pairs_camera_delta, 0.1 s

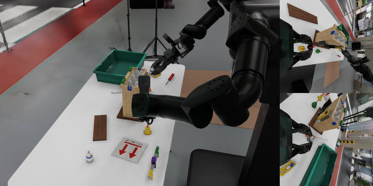R 72 -121 1539, -75 63 17, -25 -52 82, 31. L 25 81 1206, 4 12 99, 100 0 -4, 20. Camera 837, 0 -84 -54

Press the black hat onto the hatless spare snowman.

R: position x=-50 y=-30 z=+17 rotation rx=-0.1 ry=+0.7 rz=+0.9 grip=-11 | L: position x=-44 y=+32 z=-39 rotation rx=-0.5 ry=-5.2 rz=-2.1 grip=-10
